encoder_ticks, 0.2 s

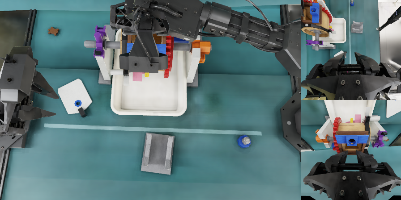R joints -13 31 -40 -18 93 -105, 181 25 233, 32 0 -95, 1 100 1, 30. L joints -10 -44 41 5 58 -11, -23 219 252, -1 -57 -82, -100 1 0, 32. Camera -176 0 785, 30 2 -95, 3 -100 -1
1906,2402,1591,1842,3109,853,30,1939,1549,2518,2108,2713,1926,32

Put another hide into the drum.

1905,2405,1587,1842,3110,851,31,1939,1549,2518,2108,2713,1926,32
